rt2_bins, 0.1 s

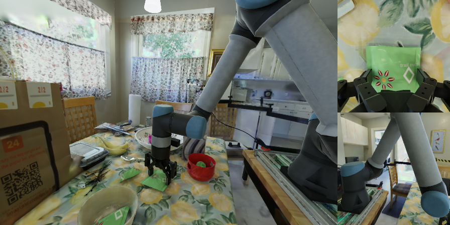R 520 -28 11, 0 0 -100, -93 36 0, 76. Camera 426 452 395, 15 -97 -21, -98 -16 7

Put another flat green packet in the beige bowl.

0 128 128 128 128 128 128 61
